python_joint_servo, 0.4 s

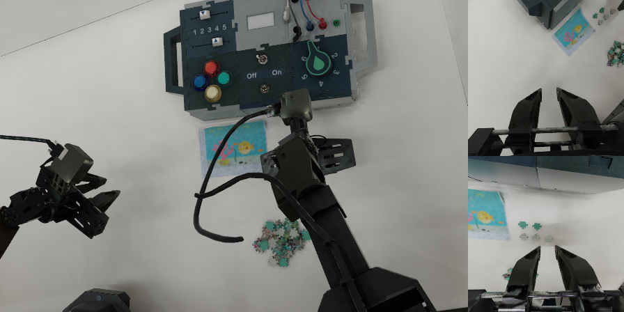R joints 30 26 21 -4 43 23, 333 -103 43, 0 -2 -100, 17 -98 2, 27. L joints 4 -11 51 -23 37 57, 282 266 137, 24 -22 -94, -61 -79 3, 30. Camera 292 -200 859, 7 29 -95, 2 -96 -29
right.servo_j([0.518, 0.461, 0.374, -0.065, 0.746, 0.404])
right.gripper.move(0.027)
left.servo_j([0.067, -0.191, 0.896, -0.404, 0.654, 1.002])
left.gripper.move(0.030)

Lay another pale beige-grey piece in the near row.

right.servo_j([0.630, 0.449, 0.411, -0.061, 0.796, 0.185])
right.gripper.move(0.026)
